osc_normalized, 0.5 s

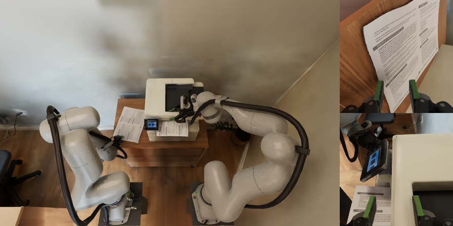R 455 -49 320, -1 87 -49, 100 1 -1, 55. L 394 320 47, 70 -36 -61, 56 -24 79, 40. Camera -85 -31 1348, 48 -1 -88, 0 -100 1

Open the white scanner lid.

[0.000, -0.004, 0.005, 0.000, 0.000, 0.000, -0.21, -0.013, 0.009, 0.119, -0.059, -0.011, -0.010, 0.13]
